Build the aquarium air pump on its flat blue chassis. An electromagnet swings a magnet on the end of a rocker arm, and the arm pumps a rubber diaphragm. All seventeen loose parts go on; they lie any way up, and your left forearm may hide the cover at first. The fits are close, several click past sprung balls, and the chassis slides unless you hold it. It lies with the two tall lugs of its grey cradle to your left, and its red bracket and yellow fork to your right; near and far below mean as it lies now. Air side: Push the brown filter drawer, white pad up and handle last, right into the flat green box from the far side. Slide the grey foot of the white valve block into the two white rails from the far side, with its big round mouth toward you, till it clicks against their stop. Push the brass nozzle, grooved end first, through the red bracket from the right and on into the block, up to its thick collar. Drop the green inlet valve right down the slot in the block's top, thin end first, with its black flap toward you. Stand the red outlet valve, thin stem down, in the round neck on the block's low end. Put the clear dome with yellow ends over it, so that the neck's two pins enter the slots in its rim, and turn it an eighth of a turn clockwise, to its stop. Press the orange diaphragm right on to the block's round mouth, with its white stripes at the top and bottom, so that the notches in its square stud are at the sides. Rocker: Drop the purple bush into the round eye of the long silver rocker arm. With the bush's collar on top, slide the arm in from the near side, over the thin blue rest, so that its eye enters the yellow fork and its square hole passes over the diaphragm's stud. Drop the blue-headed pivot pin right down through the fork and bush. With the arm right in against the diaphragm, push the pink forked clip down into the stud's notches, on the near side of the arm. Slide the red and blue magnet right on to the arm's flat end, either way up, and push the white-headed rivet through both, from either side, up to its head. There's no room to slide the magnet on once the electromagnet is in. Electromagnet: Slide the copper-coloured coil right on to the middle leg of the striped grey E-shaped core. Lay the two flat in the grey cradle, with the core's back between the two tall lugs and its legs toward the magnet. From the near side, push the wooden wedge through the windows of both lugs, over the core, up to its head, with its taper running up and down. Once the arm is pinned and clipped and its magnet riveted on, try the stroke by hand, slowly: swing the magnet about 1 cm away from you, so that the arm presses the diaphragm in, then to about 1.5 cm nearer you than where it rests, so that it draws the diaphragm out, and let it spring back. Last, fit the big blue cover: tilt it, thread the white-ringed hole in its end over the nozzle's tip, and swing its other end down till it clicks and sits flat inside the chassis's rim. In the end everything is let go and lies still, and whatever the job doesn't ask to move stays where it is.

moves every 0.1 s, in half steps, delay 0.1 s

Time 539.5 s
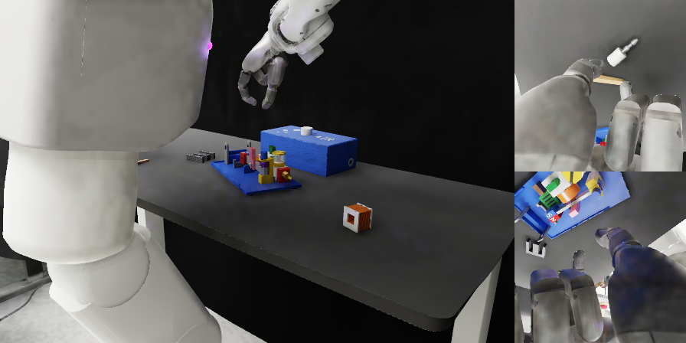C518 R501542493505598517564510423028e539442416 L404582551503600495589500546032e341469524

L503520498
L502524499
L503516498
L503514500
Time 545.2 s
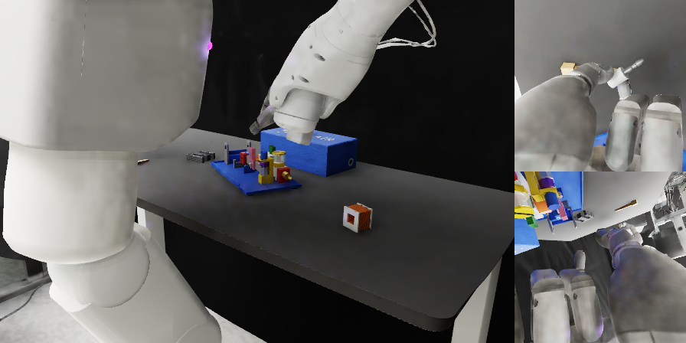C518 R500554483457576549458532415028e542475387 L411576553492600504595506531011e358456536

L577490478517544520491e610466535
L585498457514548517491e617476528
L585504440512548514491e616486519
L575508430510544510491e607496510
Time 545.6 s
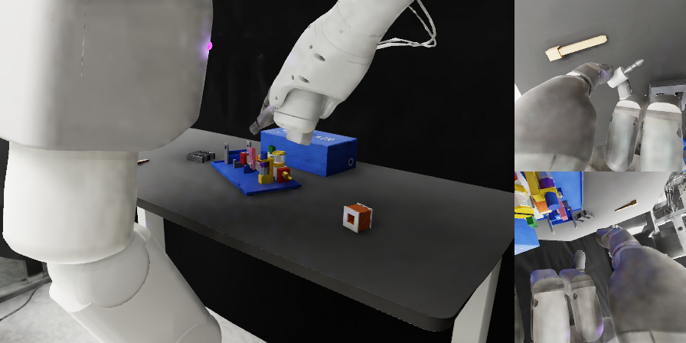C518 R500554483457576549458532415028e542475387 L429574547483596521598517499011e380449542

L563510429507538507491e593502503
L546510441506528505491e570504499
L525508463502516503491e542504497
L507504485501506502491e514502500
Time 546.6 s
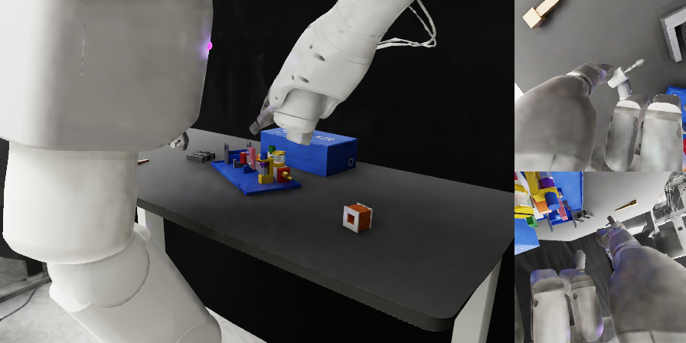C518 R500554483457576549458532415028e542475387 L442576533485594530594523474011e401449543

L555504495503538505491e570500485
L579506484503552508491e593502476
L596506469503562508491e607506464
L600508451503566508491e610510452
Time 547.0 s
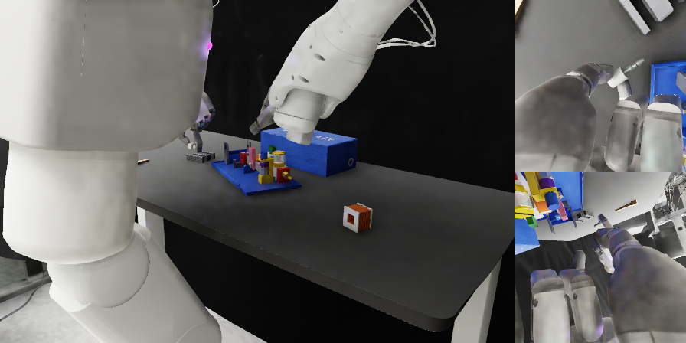C518 R500554483457576549458532415028e542475387 L457577531492593536580527447011e416450539

L596508438501564509491e603514445
L584506431503558508491e587516443
L564506438502546506491e566514451
L537504459501526504491e537510469
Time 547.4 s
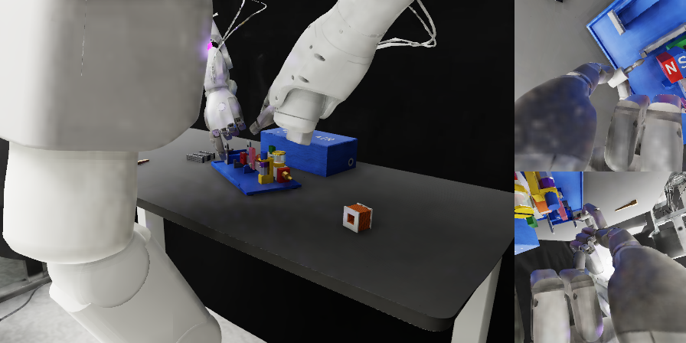C518 R500554483457576549458532415028e542475387 L476578519504592539548532418011e436452528

L513502484501510502491e514504488
hold
hold
hold
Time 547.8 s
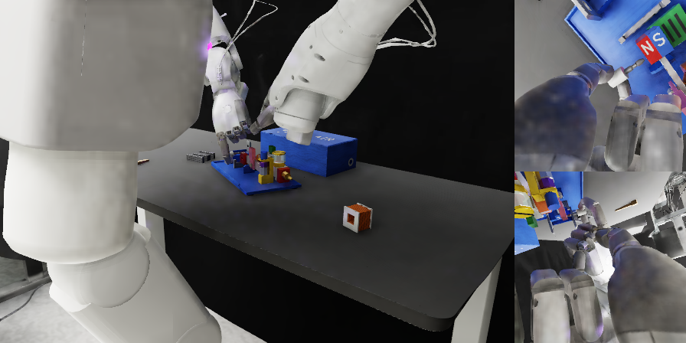C518 R500554483457576549458532415028e542475387 L480578515506592539541533415011e440454525

hold
L498504501498500501491
L498508501
L498510501497500502491
L498510501
L498506501497500502491
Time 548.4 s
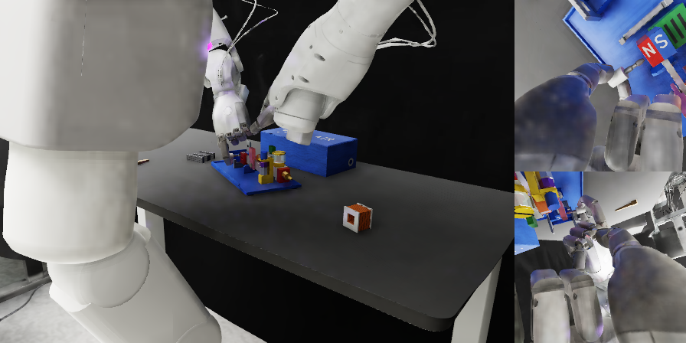C518 R500554483457576549458532415028e542475387 L479580515505593537540532414011e440456525

L501504502
L501506502
L500508500498500501491e492514510
L500508500497500502491e492516510
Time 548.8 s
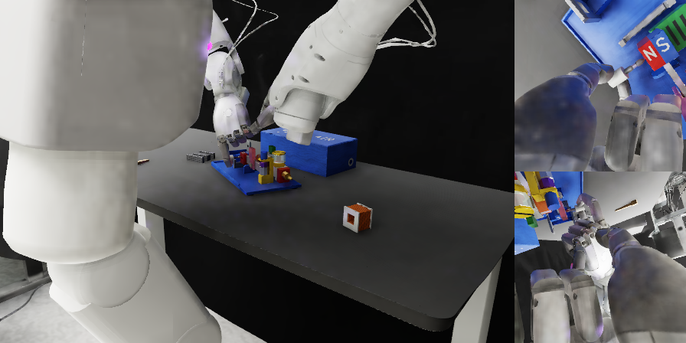C518 R500554483457576549458532415028e542475387 L480581516505593536540531414011e440457526

L498504501
L503500500
L506500501
L506500501
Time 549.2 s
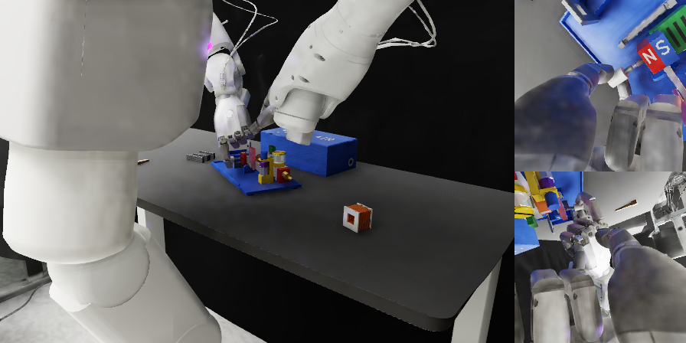C518 R500554483457576549458532415028e542475387 L480582516504594535539530413011e439459527

L507500503
L507500503
L506500501
hold
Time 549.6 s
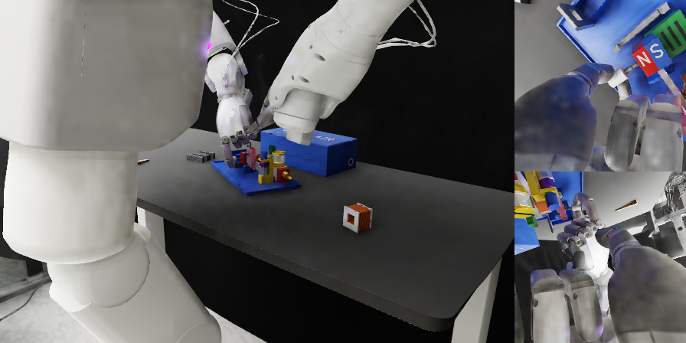C518 R500554483457576549458532415028e542475387 L481582517504594535539530413011e439459526

hold
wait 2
L503500500
L506500501
L504500502
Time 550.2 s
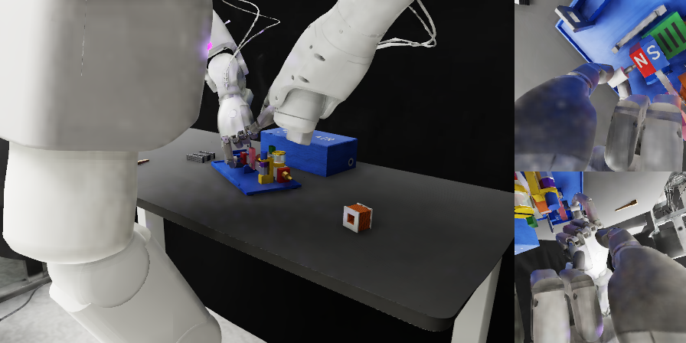C518 R500554483457576549458532415028e542475387 L482582517504594535539530413011e440460526

L504500502498502501491
L507500503
L506500501
L504500502497500500491
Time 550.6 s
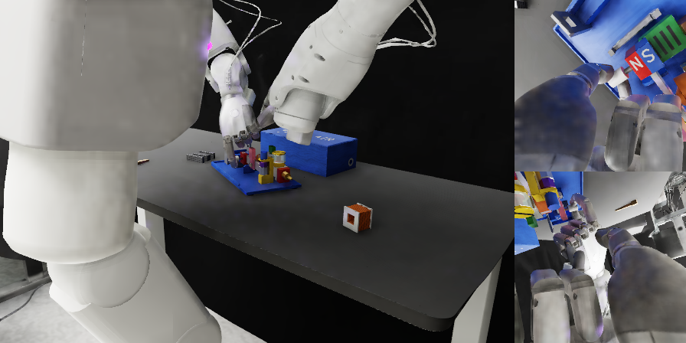C518 R500553483457576549458532415028e542475387 L483582517504594534539530413011e440460526

L507500503
L505500504
hold
hold
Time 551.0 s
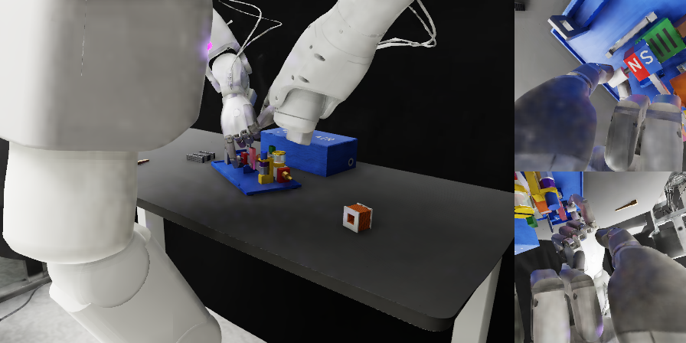C518 R500554483457576549458532415028e542475387 L484582518504594533539529412011e440461526

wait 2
L499500498
L498500497500498500491
L499500498500496500491
L496500498500496500491
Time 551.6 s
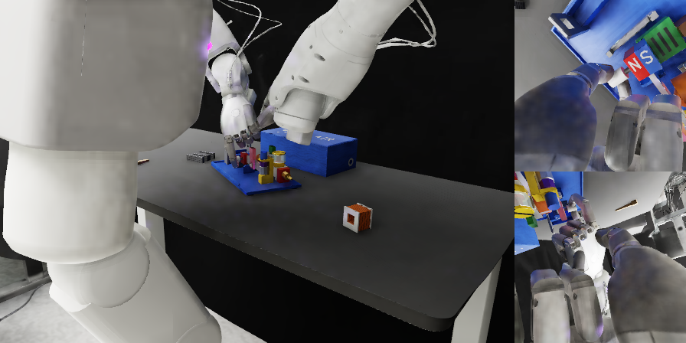C518 R500554483457576549458532415028e542475387 L484582517503594533539529413011e440461526

hold
hold
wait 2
L500500500500498500517
L500500500500500500517
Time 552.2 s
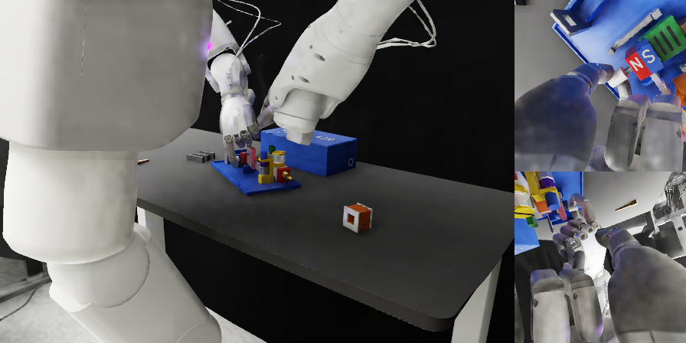C518 R500554483457576549458532415028e542475387 L483582517503594533541529413012e440461526

L500500500500500500511
hold
L500496497
L499490496
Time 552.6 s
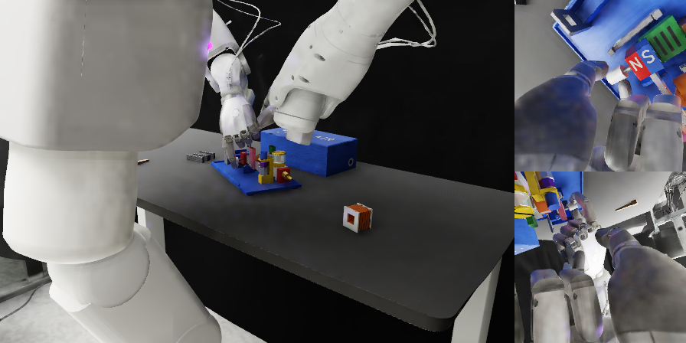C518 R500553483457576549458532415028e542475387 L483582517503594533541529413023e440460526

L499482496
L500476493
L500474493
L500476493
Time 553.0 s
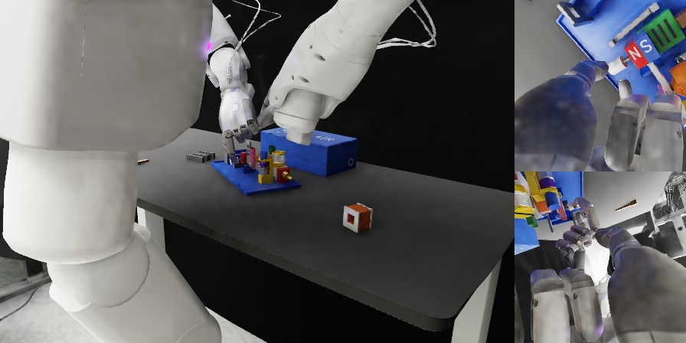C518 R500553483457576549458532415028e542475387 L483578515503595533541529413023e439457526

L500476493500500500540
L499474491500500500540
L498476494500500500520
L499488498500500500505
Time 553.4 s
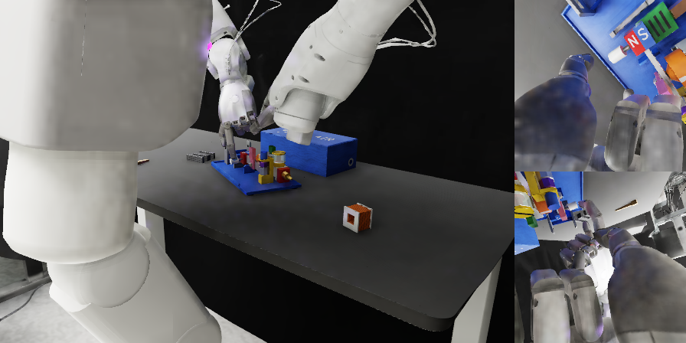C518 R500553483457576549458532415028e542475387 L483572513503595532541528413062e438452526

hold
hold
hold
L499494498496494498500e490498510
L499480498488478494500e460498530
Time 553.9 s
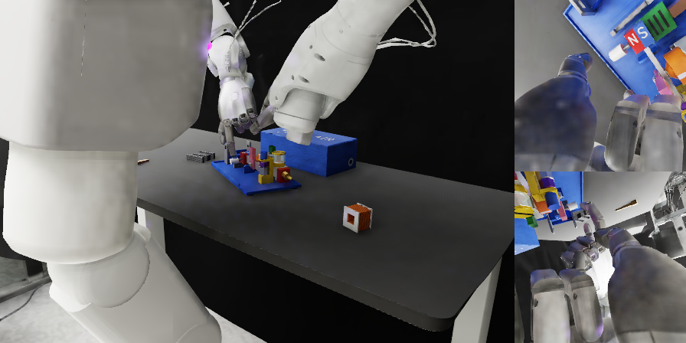C518 R500553483457576549458532415028e542475387 L483571513503595532542528414064e436451527

L502462503479460488500e431498551
L504452509474454484500e413498554
L505452514477460484500e416500544
L504466512486474490500e444502527
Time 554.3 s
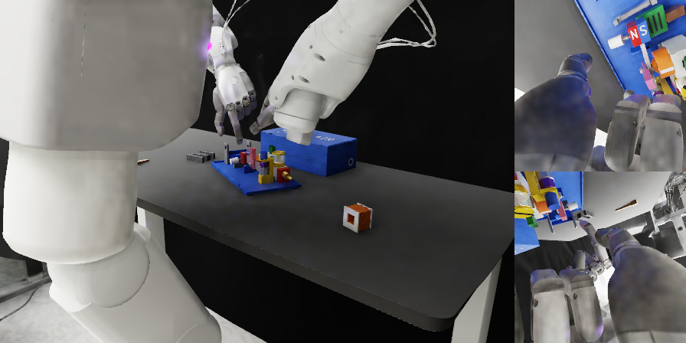C518 R500553483457576549458532415028e542475387 L483563514505598517566510426064e424451536

L502486506495488496500e478502511
hold
hold
hold
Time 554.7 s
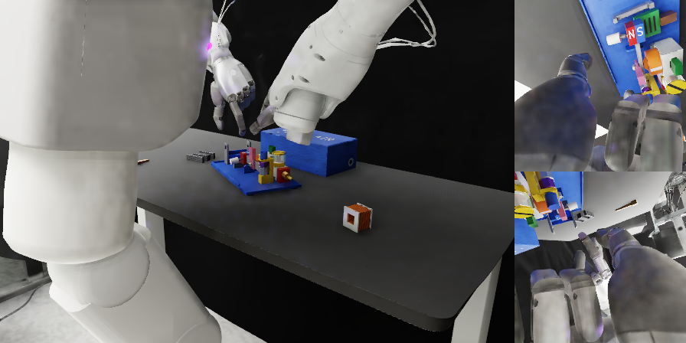C518 R500553483457576549458532415028e542475387 L483560515507599514572505431064e417452539

hold
L507502493496494498500e497508502
L526506477487474492500e486530512
L540512467478450489500e472558520
L543518475473430490500e457578523
L532522497472418495500e443588520
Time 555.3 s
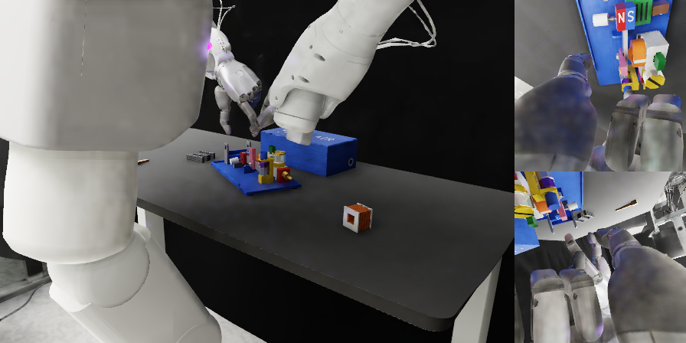C518 R500553483457576549458532415028e542475387 L491561510511599504589492455064e413460542

L511530522475414503500e436588513
L484538540481418511500e433580506
L463540548484430516500e436566499
L457536543489446515500e446548496
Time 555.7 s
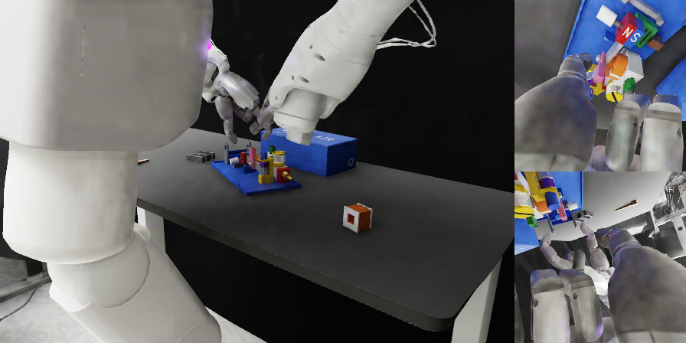C518 R500553483457576549458532415028e542475387 L492567515508599494598493518064e400477544

L468524527495468511500e468528496
L487510509499490506500e489510498
hold
hold
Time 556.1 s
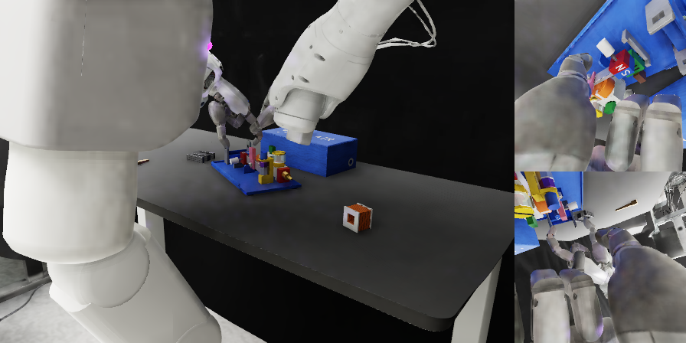C518 R500553483457576549458532415028e542475387 L487571520503600492593500537064e394482543

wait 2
L499508498
L499516498
L499516498
L499514498
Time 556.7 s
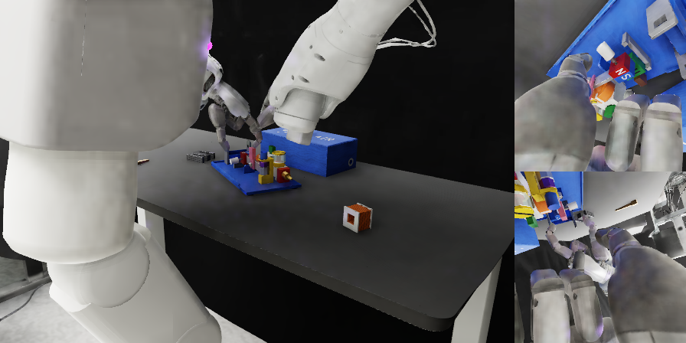C518 R500553483457576549458532415028e542475387 L487574520503600492593500537064e394484543

L500514500
L500512500
L499506498
L499506498
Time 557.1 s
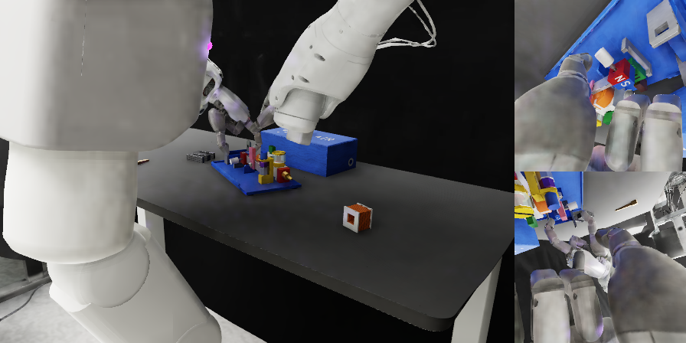C518 R500553483457576549458532415028e542475387 L487576520503600492593500537064e395485543

L502510499
L502510499
L500508500
L500506500
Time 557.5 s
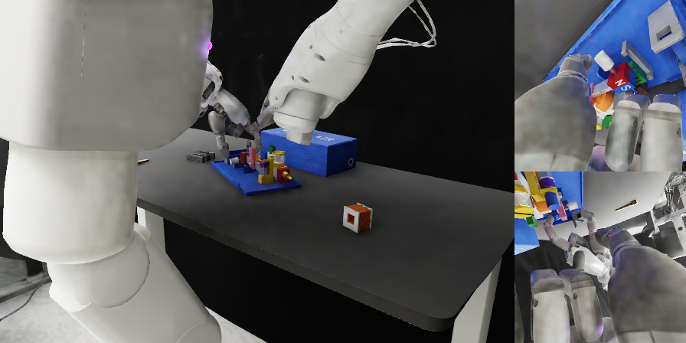C518 R500553483457576549458532415028e542475387 L487578520503600492593500537064e396486542

L500506497
L500506497
L500506500
L501506502
